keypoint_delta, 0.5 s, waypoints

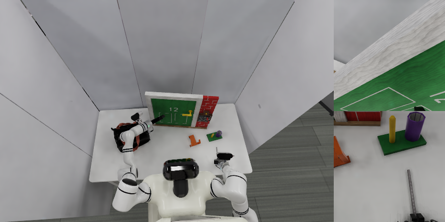R 354 1359 341, 1 86 51, 100 0 -1, 4. L -53 1129 589, 62 46 64, 65 -76 -9, 0. Camera 1371, -2 87 49, 100 2 0

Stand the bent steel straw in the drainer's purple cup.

R501500501502500498493500498 L516505501503491503506494500
